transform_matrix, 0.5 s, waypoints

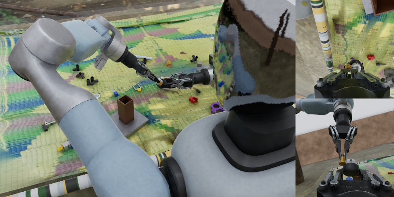R 552 -58 201, 4 100 1, 97 -3 -24, 36. L 541 -34 233, -18 -69 -70, 97 0 -25, 11. Camera -243 272 883, 71 -24 -66, -32 -95 0
right matrix: 0.242 0.970 0.039 0.552 -0.024 -0.034 0.999 -0.058 0.970 -0.242 0.015 0.201; gripper: 0.036
left matrix: -0.174 0.968 -0.182 0.541 0.720 -0.001 -0.694 -0.034 -0.672 -0.252 -0.696 0.233; gripper: 0.011

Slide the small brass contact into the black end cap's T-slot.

right matrix: 0.242 0.970 0.019 0.546 -0.026 -0.013 1.000 -0.055 0.970 -0.242 0.022 0.203; gripper: 0.000
left matrix: -0.174 0.967 -0.188 0.543 0.719 -0.005 -0.695 -0.035 -0.673 -0.256 -0.694 0.232; gripper: 0.000
